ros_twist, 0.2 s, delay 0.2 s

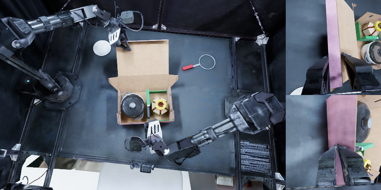R -137 19 61, 52 43 -74, 77 13 62, 0. L 207 135 158, -16 -62 -77, -94 -15 31, 26. Camera -243 30 897, 29 2 -96, 10 -99 1

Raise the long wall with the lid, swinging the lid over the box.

right_twist: {linear: {x: 0.001, y: 0.002, z: 0.001}, angular: {x: 0.00, y: 0.00, z: 0.00}}
right_gripper: {position: 0.000}
left_twist: {linear: {x: -0.093, y: -0.008, z: 0.064}, angular: {x: 0.10, y: -0.52, z: 0.04}}
left_gripper: {position: 0.026}
